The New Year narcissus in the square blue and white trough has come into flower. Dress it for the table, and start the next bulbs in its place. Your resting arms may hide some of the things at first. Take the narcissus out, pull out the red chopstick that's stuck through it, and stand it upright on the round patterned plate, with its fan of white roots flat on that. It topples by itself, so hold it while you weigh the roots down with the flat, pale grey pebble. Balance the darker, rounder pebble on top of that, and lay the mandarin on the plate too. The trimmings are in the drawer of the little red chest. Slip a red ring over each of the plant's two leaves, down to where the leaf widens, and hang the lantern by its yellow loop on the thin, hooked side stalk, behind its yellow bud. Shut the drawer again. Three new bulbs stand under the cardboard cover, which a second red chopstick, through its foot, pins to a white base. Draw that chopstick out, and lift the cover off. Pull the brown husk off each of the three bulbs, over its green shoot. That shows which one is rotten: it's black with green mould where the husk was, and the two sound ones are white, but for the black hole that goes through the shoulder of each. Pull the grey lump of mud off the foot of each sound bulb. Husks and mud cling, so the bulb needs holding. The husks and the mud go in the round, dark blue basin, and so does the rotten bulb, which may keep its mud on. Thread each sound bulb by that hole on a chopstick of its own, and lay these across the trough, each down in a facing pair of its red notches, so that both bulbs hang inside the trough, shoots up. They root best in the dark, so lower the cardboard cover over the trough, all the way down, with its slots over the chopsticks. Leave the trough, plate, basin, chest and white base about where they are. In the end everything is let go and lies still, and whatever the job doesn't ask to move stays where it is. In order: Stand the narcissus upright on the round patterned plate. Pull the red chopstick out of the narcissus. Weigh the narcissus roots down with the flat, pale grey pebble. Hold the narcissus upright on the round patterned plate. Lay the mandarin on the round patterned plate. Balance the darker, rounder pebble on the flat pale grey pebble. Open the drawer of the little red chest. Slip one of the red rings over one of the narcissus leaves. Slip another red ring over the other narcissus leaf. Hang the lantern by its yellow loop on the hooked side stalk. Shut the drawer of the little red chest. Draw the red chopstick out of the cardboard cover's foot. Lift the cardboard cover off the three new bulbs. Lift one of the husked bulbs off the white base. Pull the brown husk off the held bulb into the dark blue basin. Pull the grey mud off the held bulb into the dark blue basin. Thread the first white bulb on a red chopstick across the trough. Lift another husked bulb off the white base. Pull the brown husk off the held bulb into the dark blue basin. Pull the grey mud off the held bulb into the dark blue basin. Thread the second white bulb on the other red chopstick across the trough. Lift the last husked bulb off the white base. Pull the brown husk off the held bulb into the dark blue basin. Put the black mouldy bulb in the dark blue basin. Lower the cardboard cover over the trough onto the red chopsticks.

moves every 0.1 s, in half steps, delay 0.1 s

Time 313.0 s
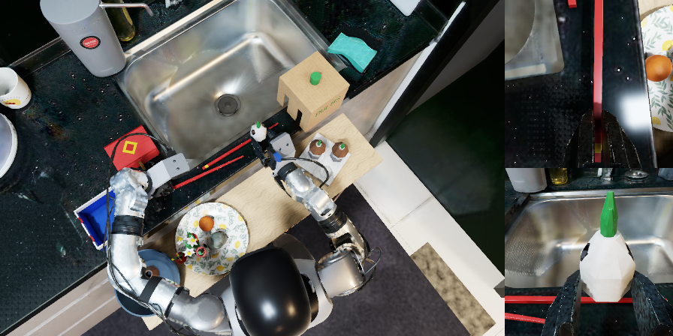C572 R504746355445511583583500555038e559753286 L451752320537591518547499412005e439711267

L517390487515478501496
L521426495511484498496
L520462503507492498495
L518484510
L514484513507498498495
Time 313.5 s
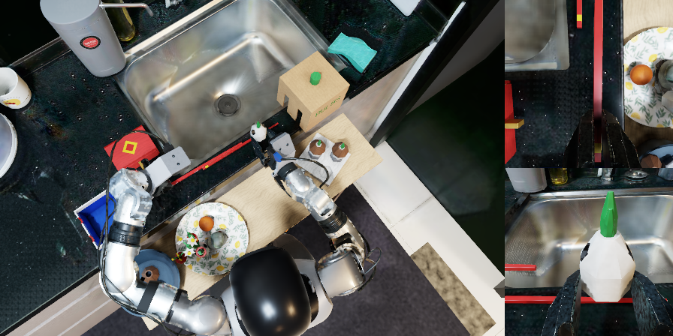C572 R504746355445511583583500555038e559753286 L455741319534591523553501415005e438705264

L511486512507500498495
L505486510507500498495e503486499
L502488507e503486497
L501492504
L499496504
